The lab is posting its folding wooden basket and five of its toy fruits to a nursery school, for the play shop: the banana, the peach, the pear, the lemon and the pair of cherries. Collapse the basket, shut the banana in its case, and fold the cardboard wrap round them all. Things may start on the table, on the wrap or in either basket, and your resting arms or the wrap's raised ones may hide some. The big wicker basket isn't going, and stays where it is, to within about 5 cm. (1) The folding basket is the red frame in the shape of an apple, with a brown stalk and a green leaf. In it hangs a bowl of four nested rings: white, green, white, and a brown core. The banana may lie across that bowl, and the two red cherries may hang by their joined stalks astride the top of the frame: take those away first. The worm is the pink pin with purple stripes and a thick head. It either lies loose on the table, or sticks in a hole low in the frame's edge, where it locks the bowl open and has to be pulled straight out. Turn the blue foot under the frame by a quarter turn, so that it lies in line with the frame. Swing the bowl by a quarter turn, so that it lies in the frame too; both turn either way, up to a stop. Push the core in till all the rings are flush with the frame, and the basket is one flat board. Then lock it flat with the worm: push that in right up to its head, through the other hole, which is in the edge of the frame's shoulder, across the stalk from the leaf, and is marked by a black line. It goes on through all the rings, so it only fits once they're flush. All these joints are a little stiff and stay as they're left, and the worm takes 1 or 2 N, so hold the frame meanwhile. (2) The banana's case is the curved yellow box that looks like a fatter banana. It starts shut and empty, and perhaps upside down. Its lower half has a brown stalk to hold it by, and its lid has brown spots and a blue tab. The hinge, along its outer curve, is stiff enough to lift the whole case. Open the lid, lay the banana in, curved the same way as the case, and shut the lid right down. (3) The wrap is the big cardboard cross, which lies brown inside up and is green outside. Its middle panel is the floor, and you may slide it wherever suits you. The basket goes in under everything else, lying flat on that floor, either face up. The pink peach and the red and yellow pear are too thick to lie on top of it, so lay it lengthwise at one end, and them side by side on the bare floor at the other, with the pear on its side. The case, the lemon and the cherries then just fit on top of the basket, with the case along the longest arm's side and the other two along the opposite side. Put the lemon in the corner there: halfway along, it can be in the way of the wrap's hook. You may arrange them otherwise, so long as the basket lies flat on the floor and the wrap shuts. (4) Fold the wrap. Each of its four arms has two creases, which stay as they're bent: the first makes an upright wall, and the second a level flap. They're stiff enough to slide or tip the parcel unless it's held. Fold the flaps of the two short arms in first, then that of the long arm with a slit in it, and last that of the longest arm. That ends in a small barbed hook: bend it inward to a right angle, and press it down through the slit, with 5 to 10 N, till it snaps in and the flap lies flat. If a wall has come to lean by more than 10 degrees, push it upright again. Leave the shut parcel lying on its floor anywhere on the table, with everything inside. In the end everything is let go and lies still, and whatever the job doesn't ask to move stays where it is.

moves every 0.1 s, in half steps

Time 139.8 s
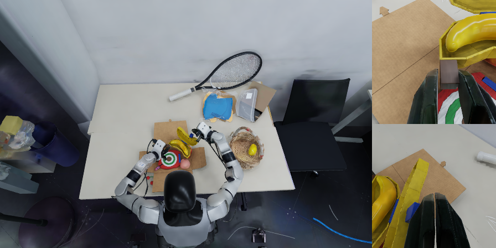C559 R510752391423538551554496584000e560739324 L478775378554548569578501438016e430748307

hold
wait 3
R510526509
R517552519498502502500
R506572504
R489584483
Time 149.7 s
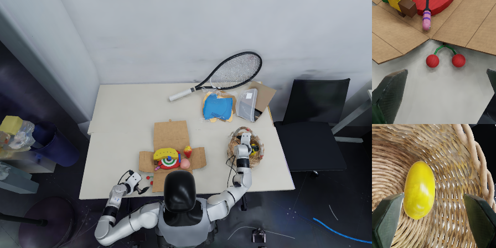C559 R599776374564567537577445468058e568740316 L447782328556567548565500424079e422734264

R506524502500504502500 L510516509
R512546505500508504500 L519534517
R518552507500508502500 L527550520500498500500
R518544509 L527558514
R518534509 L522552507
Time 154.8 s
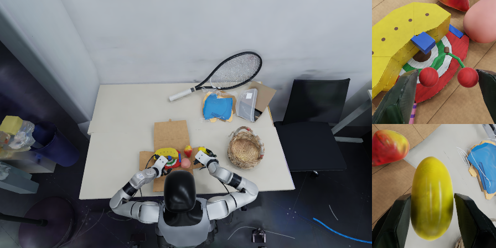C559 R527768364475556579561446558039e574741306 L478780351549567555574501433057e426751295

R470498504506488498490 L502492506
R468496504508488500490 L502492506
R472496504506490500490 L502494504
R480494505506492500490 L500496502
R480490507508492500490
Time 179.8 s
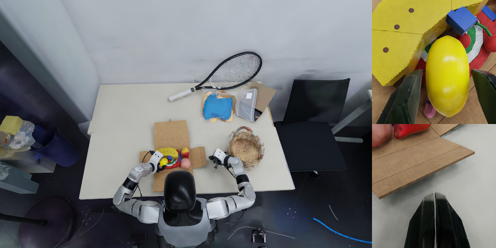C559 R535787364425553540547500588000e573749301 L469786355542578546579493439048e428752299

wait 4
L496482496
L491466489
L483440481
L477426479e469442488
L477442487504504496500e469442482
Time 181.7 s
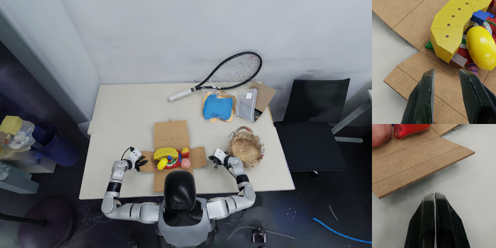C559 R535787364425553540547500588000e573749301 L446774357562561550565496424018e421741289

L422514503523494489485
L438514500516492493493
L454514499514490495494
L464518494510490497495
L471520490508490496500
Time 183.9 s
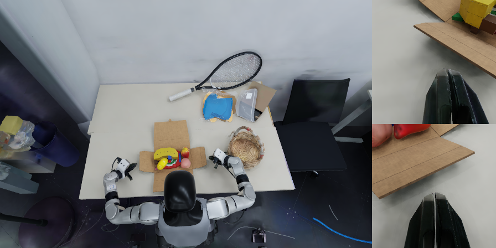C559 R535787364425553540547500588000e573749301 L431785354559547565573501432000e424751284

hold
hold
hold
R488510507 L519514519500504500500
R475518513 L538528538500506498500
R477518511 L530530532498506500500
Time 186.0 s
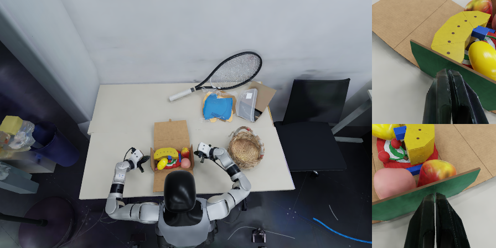C559 R512775365420555526531500595000e568746312 L453774361569548555562501421000e423747289

R458494494500486500500 L538496502500510500500
R466502496500486500500 L532502502500512498500
R468506496500486500500 L530506502500512498500
R470510496500484500500 L526512500500512500500
R472514496502484500500 L524518499500512500500
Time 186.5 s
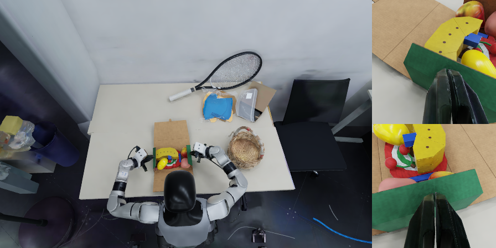C559 R507776365419555519523500597000e565747316 L458774361572547550557501418000e424748292

R476518495502484500500 L520520499500512500500
R482520495500486498500 L516524499500512500500
R488518495498486496500 L510522497500512502500
R490518495498486496500 L506520496498512502500
R494514496498486496500 L504516496498512502500
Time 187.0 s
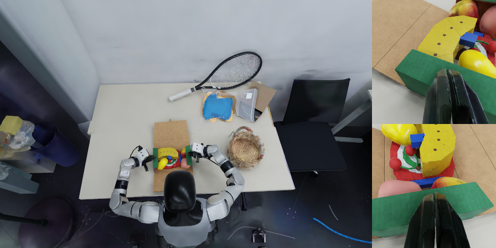C559 R504778365417554511513499599000e562748318 L460776362576546545550502413000e425750295

R496512496498486498500 L504514496496510502500
R496496496498490498500 L504500496496506502500
R496482498500494498500 L502486494
R502480498 L496484494
R506482500 L492484498
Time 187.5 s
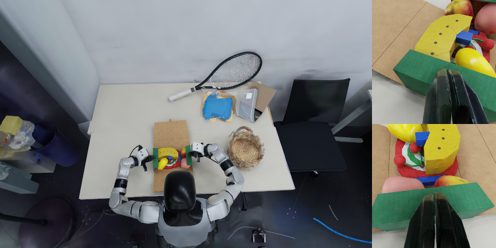C559 R505777364418556507509500600000e562746319 L460775361577548541547500412000e425749295

R508484502 L488488501
R508482502 L486490501
R510482505 L486488501
R510484505 L486488501
R506488504 L490490501
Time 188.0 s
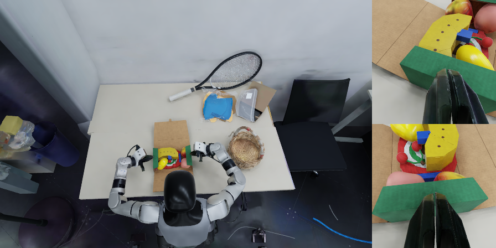C559 R508775364417556506508500600000e563745318 L457774360577548541547500412000e425748295

R502490504 L496492504
R498492504 L500494502
R498492504 L500496502
R496494504 L500496502
R496494504 L500496502
R496494504
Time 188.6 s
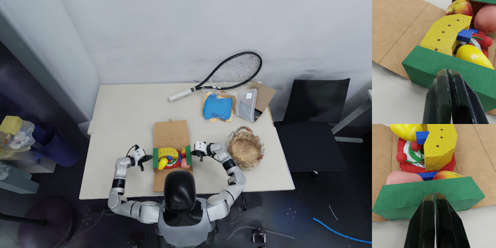C559 R509775364417556507508500600000e563745318 L456773360577548541547500412000e424748295

R496494502
R498496500
hold
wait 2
R508502500499506490500 L490520499500498504500
R518506501497514480500 L478538497500494506500
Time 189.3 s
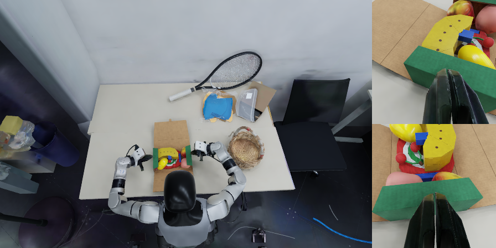C559 R509774365419558508510499600000e564744319 L455774361577548542548501412000e425748295

R520522499495516476500 L480560497498496506500
R518542497495514478500 L488568497
R512558499497508486500 L504548500
R512568499499504490500 L514526499
R498552498 L514510497
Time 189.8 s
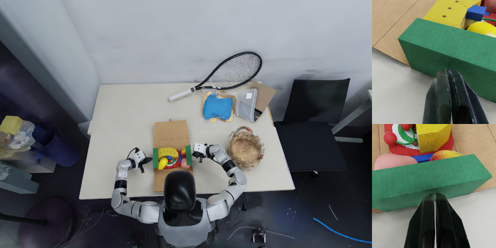C559 R511782365426566513517500599000e564745318 L454783361575549544549502413000e427752296

R490528497 L510508497
R486514491 L512508497
R485510483 L514508501
R487506475498494500500 L516506505498502502500
R488506467498490502500 L516506509
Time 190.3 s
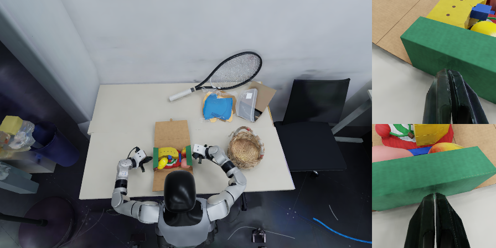C559 R511784365428568516519498598000e564746317 L454783363574550545551503414000e427752297

R488506459496488502500 L519506511496504502500
R489504455498488504500 L519506515
R487504449498488504500 L521506517496504502500
R487502447498488504500 L523508519496504502500
R485498443498488504500 L527508520494504504500
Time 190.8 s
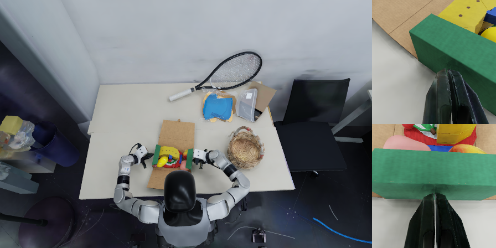C559 R512785356428568511513499599000e568745313 L456783368572552546552503415000e429752302

R485498443500488504500 L531508522494504504500
R481498441500488504500 L535510524494504504500
R479498441500488504500 L539510526494502504500
R476498438500488504500e509510477 L543510525494502506500
R473498440500488504500e507512478 L547510523492504506500
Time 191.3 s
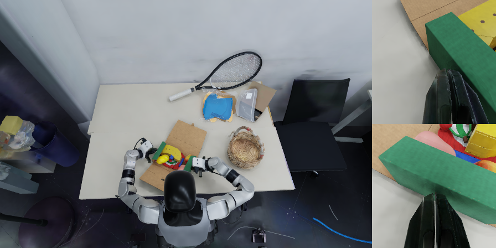C559 R509785344426567503506501600000e572745308 L461782376569555547554503416000e433751309

R471498444502488502500 L551512523492504506500
R469498448504488500500 L553512523492504506500
R467500452504488500500 L555512521492504506500
R467504452502490500500 L555514521492504508500
R462506456500490500500 L559514519492502508500
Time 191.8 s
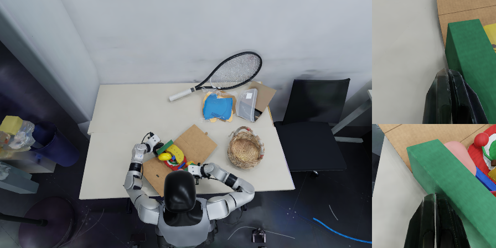C559 R502784333425567497497500600000e571747307 L471781384567558546555503417000e440750316

R461504456500490500500 L561518518490502507500
R460506460500490498500 L563518512490502507500
R462508462500490498500 L564520508490502507500
R464508464500492498500 L562520502491502510500
R468510466500492498500 L562520498491502510500
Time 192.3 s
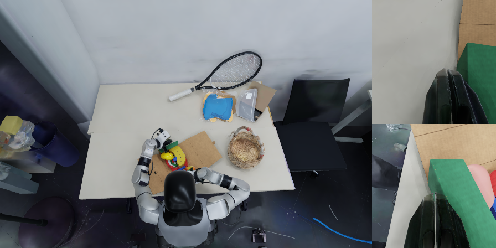C559 R493783325425566492489500599000e567750310 L483781389564561546557503418000e448748322

R470510468500492498500 L560518493491504510500
R470510472500494498500 L559516489492504508500
R471510478500494496500 L555516487492504508500
R475510483 L549516485494502508500
R479510487500496496500 L545516483494504508500
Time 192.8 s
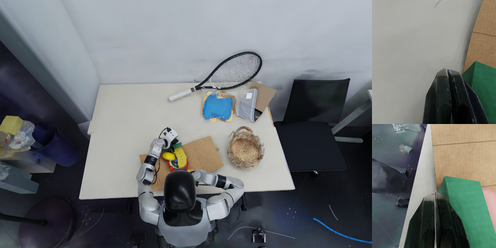C559 R486783320426566487483500599000e562753313 L492782389561564546558503419000e453748324

R483510489 L543514480494506506500
R486510491500498498500 L537516480492506506500
R490510495 L533516480494506504500
R496510498 L525514481494506504500
R500510500 L521514481494506504500
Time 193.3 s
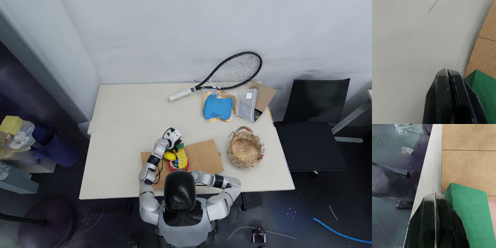C559 R483783319425565486481500598000e560755314 L496782389560565546559503419000e456748325

R501506490 L518510493494506504500
R499502480 L522506503494506502500
R509494477504508504500 L518506503496506502500
R517488477505512514500 L508506502500504504500
R531484490509518525500 L504502500502504506500
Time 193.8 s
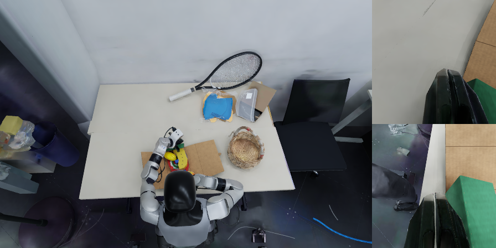C559 R486782317423563492488498599000e563755309 L499782389562566543558499418000e458747326

R534478502512520531500 L506500500502504506500
R537476510514520533500 L496484502512506495500
R531470510516518533500 L486468503521508485500
R533472510514518531500 L476454493531510476500
R537474510512520529500 L477444485536510470500
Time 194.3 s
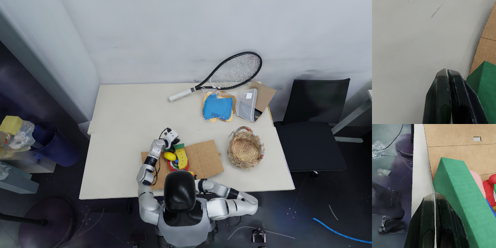C559 R495778319411545511507490599000e575750292 L493780389567556548557502418000e452750322

R539474510510520529500 L471438474538512466500e449546449
R540474508510518529500 L468432468538512466500e457542447
R526484504507512518500 L477448481529508480500
R526486502505510514500 L471454476525506483500
R528488500503510514500 L466460464523506481500
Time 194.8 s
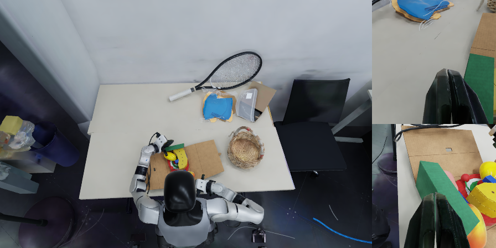C559 R503774322408529525522485596000e578745283 L484772383578531554555508417000e443757312

R534490500501512516500 L455462455523506477500
R536488500501512516500 L457458453523506479500
R538486500499512516500 L455462449519506483500
R540488500499514516500 L451468445517506485500
R528492498499510512500 L470474460513506489500
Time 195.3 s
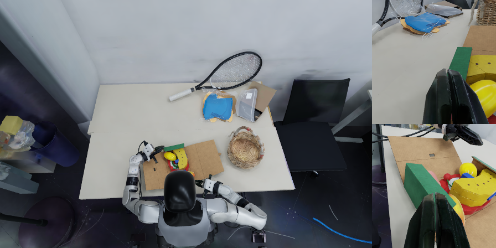C559 R511770325408517536533484593000e579742277 L471767372582515556555510417000e435761300

R530492498497510512500 L470480460508504492500
R536490498497510516500 L463486450506502496500
R546488501497514518500 L451490439504502496500
R534494498497510512500 L470486458506502494500
R538492500495512512500 L470490458502502496500
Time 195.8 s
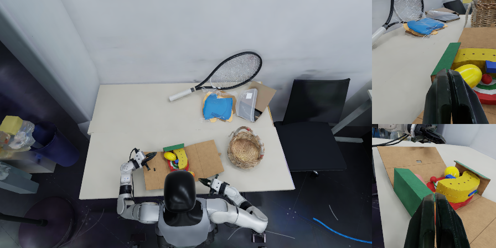C559 R519767326410507543541486590000e579741274 L462766363582510556556510418000e431760290

R548494503495512514500 L465498450498500500500
R560492505495516518500 L456502437496500502500
R544496503495512512500 L472496456
R540500500493512510500 L470500456498500504500
R542502500492510508500 L465508448494500508500
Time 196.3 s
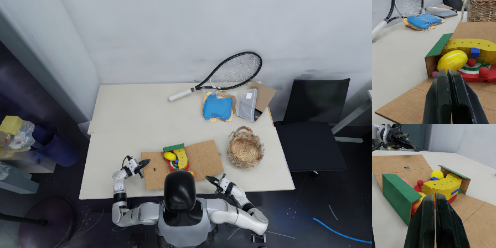C559 R528764329413498550550489586000e579740273 L453767352581514557557508418000e428758281

R550502503491512510500 L456514435487498509500
R534506498492508506500 L472504458494500506500
R530508498492506504500 L474508458492498508500
R530512498492506504500 L471518450487496511500
R536512500490508503500 L462528438483496515500
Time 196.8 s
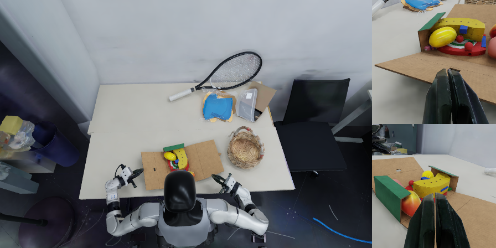C559 R536763331416495554555493584000e579739273 L445771340578526558559504419000e426753271

R538514500490508501500 L464526438481496519500
R536516500490506501500 L464532438479494521500
R532516500490506499500 L469532442479494521500
R538522502488506499500 L482518467489498513500
R546528505488506497500 L493508486496500506500
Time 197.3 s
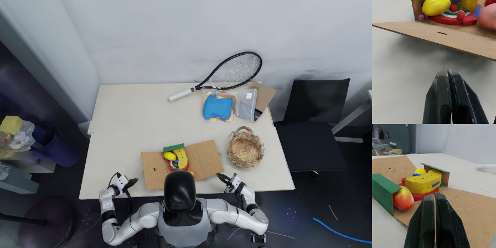C559 R543764333418495557558496582000e579740273 L438776329571541557561502421000e426747263

R559544511484508493500 L500504494
R565556514480508491500 L500506494
R552552509482506493500 L500506494
R542560504480504491500 L500508494
R534564500481504489500 L500506496
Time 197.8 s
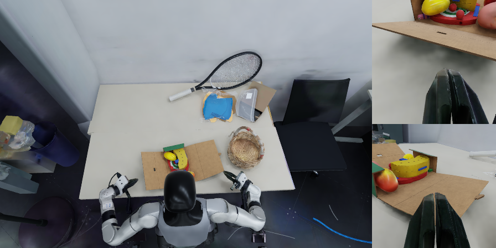C559 R553771338420502560560497580000e578745277 L438776329571542556561503421000e426747263

R534564500481502487500 L500504496
R524554493483502489500 L500504496
R519550491482500491500
R515546489484500491500
R513544491486500491500
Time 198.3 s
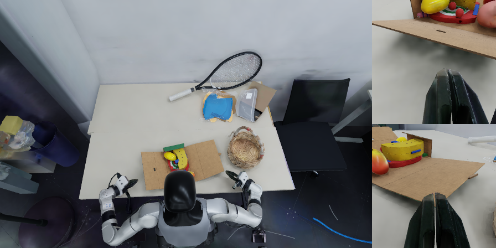C559 R557778340421510561561498580000e576749281 L438777329571542556561502421000e426747262

R511540489486500491500
R509536488486498493500
R509536486486498493500
R509536486488500495500
R509534486488500493500 Le496490502
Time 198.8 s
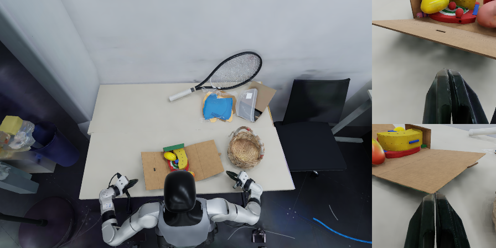C559 R558782341421513560560498580000e575751283 L438777328571543556561502421000e426747262

R507528486488500495500 Le496490502
R505522484490498495500
R503518484490500497500
R501518484492500498500
R501516484492500498500
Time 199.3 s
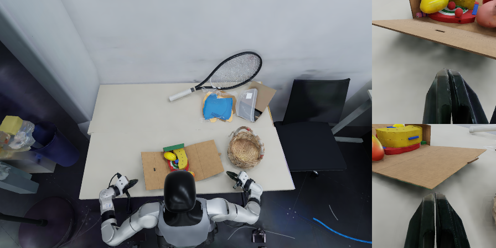C559 R558784341421515560560498580000e575752284 L438777328572542556561502421000e425746262

R501516486492498498500
R501514488492498498500
R502508492
R502504496
hold
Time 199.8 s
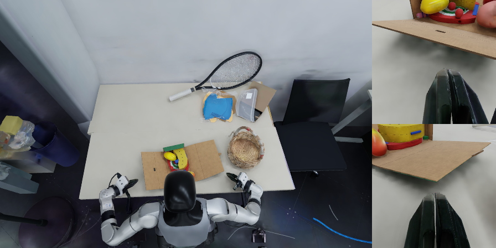C559 R559785339421518559560500580000e575751283 L438777328571542556561502421000e425746263

hold
hold
R494512502492510492500 L517510513502504496500
R486526503485520485500 L537518524507508490500
R472528506485520485500 L548526529509510488500
R465524514489518487500 L551534525505510488500
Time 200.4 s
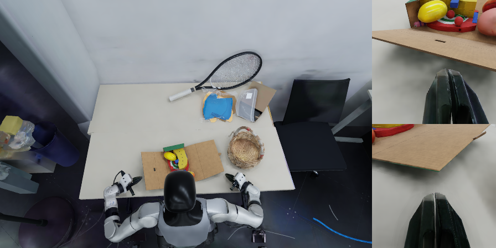C559 R557789340430530565568501573000e577747280 L444779333576535555558502418000e426751266

R460516526492512492500 L553534525505510488500
R456512534496506496500 L555534527507510488500
R454508539 L537524514504508494500
R456506541 L518514503
R454476533506488508500 L514490499498506502500
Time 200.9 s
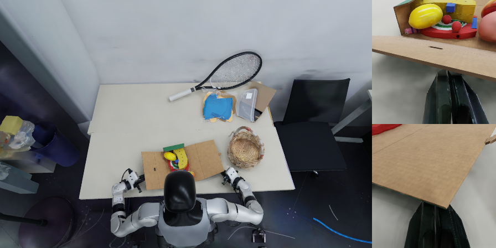C559 R549791347433534566570500571000e577746283 L452783337580528552554502416000e429757271

R454444527511478515500 L522468503500506500500
R451426521513474519500 L528460504500508500500
R448416525517474521500 L526460507502508498500
R461436520515482517500 L518472507502506498500
R459444520513478517500 L518476507502504498500
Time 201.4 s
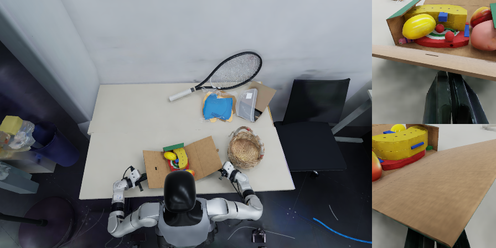C559 R539780351419522555557501582000e577746288 L456778337582530548551500414000e426754271

R455446521515472519500 L520472507504506500500
R444446527515466523500 L526468507504508500500
R447456523511464525500 L530466508504508498500
R449460509505472516500 L534466508504508498500
R456460499504484508500 L534466508504508498500
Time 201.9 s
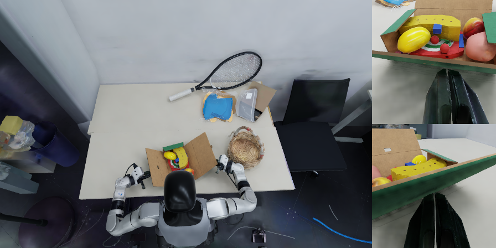C559 R529772355407508536536501593000e574750297 L460773339584530545547500412000e425752272

R451458489502488504500 L536470508504508500500
R444452491504490504500 L538472508502508498500
R441458489504488504500 L542476508502508498500
R439460488504488502500 L544478509502508498500
R441464489504488502500 L544482507502508500500
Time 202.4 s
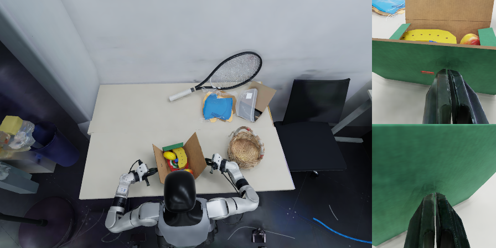C559 R519766352405509530530503595000e575747297 L468768341586529542543501410000e424751276

R443468489504488502500 L544484507500510500500
R443472489506488504500 L546488507500510498500
R444476491506490502500 L548490507500510498500
R458480494506490502500 L548494507500508498500
R474484495504488502500 L550498505500508500500
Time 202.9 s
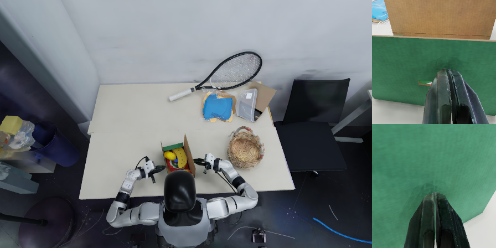C559 R510763350403511524524502597000e575747300 L477767343588529537538501408000e425752281

R486484497504488504500 L548504505502508500500
R490486499504488504500 L548510505502510500500
R490486499504488504500 L544520505502510500500
R490486499504488504500 L540526504500508500500
R492486500504490504500 L532534504500508502500
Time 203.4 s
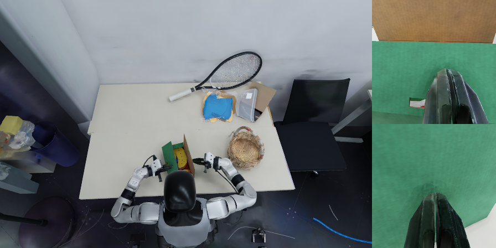C559 R510763350402511517517502599000e574747302 L485770345590528533534501406000e427756286

R492486500504490502500 L528536504500508502500
R490486499504488502500 L520538503502510502500
R490486499504488502500 L516538501502510502500
R492486500504488504500 L510532499502508504500
R492486502504490504500 L506526498500508504500
